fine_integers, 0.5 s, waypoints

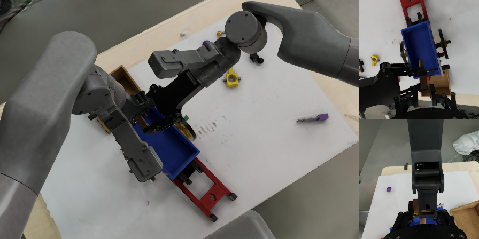R 438 -8 270, -4 88 -47, 100 3 -5, 29. L 444 9 301, -2 -23 -97, -1 97 -23, 21. Camera 189 64 1038, 27 -16 -95, -51 -86 0
43774,-759,27022,-15466,-15457,-8805,2949,44393,877,30105,67,-30949,3649,2058

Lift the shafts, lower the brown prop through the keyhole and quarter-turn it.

43776,-829,27102,-15443,-15521,-8811,1652,44108,496,28077,35,-30878,3682,1912
